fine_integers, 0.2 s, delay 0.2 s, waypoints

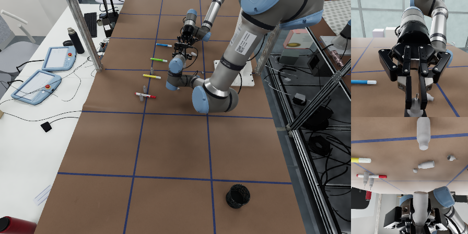R 362 -35 176, 18 95 -28, -98 18 -1, 15. L 363 -29 141, -17 -90 -40, -98 18 0, 20. Camera 383 1114 1006, 2 -57 -82, -100 -3 0
36247,-3523,17645,-12645,14985,9363,1495,36265,-2867,14070,13412,-16178,8757,1958

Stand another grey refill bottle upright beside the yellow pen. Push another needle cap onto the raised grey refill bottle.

36227,-3530,17406,-12546,15120,9430,13,36286,-2874,14047,13361,-16188,8756,1
